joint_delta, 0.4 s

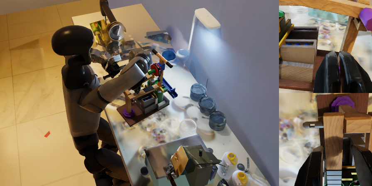R joints -142 -46 117 -5 31 -45 65, 196 -38 182, -8 -5 -100, -22 97 -3, 29. L joints 14 75 -10 -29 -59 -10 -44, 178 76 123, 25 -96 -15, -95 -27 13, 3. Camera -43 -771 1028, 22 63 -75, 94 -33 0

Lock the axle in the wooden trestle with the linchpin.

R494499504503496503508499 L301516393567477732560511
